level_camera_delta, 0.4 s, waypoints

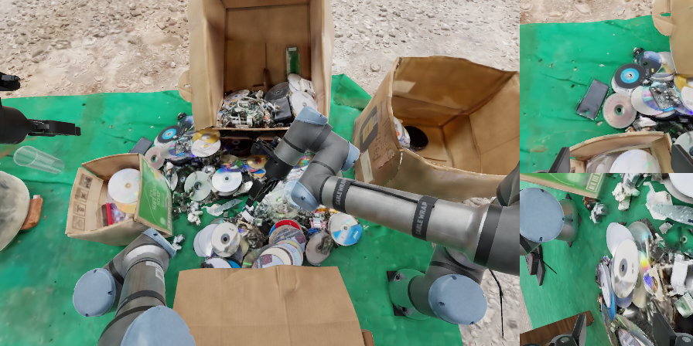R -27 700 203, -53 62 -58, 45 79 43, 62. L -500 483 323, 2 88 47, 100 -2 -1, 88. Camera 889, -1 92 39, 100 1 0

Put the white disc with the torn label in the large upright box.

R442572457497502501501
